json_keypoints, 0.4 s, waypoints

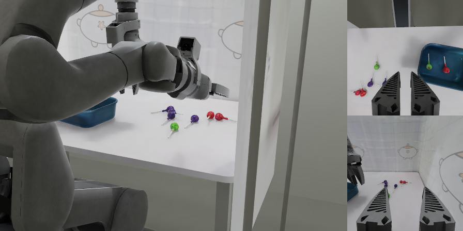R 350 -262 166, 92 0 -38, -1 -100 -1, 119. L 467 16 111, -12 -5 -99, 4 100 -5, 37. Camera -625 -529 454, 89 32 -33, 34 -94 0
{"right": {"points": [239.2, -261.8, 211.6, 350.6, -192.7, 166.0, 349.5, -332.0, 165.2]}, "left": {"points": [481.3, 21.8, 229.6, 468.5, 44.3, 109.0, 466.1, -12.6, 112.2]}}

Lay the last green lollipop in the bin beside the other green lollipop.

{"right": {"points": [239.2, -261.8, 211.6, 350.6, -192.8, 166.0, 349.5, -332.0, 165.2]}, "left": {"points": [462.2, -128.9, 197.6, 456.1, -112.7, 75.2, 450.4, -170.7, 81.9]}}
